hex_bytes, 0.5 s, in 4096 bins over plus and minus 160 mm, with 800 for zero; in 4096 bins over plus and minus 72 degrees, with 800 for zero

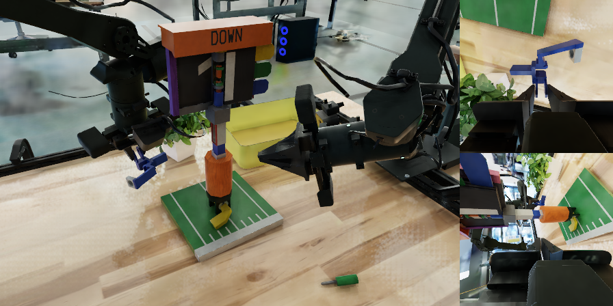R 53 286 421, -92 31 22, 31 95 -4, 0. L -185 366 556, -9 97 22, -74 9 -67, 18. Camera 452, 0 55 83, 100 0 0

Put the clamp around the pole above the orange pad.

7FF7FD7FE800800800FFF8B1A7885367F78040FFFF
